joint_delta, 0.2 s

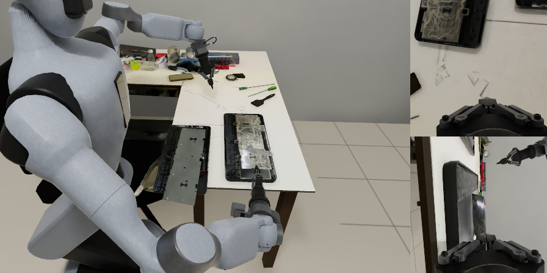R joints -7 64 -65 57 -47 34 38, 527 95 56, 15 99 -6, 0 6 100, 3. L joints 142 -7 -98 -78 -8 -15 61, 391 626 111, 29 -13 -95, -95 -13 -28, 0. Camera 300 -619 775, 3 78 -62, 100 -4 0

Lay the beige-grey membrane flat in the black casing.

R500498496500499498489497
